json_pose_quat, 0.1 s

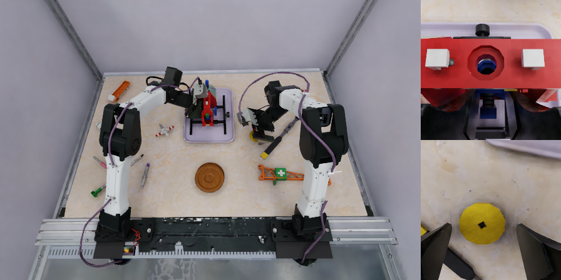R 379 -193 27, -7 49 -87, 99 16 1, 87. L 461 26 72, 0 -88 -48, -100 0 0, 32. Camera -114 -18 855, 49 2 -87, 0 -100 -2
{"right": {"position": [0.379, -0.193, 0.027], "rotation": [0.192, -0.626, -0.736, -0.170], "gripper": 0.087}, "left": {"position": [0.461, 0.026, 0.072], "rotation": [0.361, 0.610, -0.606, 0.360], "gripper": 0.032}}

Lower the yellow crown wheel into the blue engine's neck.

{"right": {"position": [0.378, -0.190, 0.021], "rotation": [0.194, -0.630, -0.733, -0.168]}}
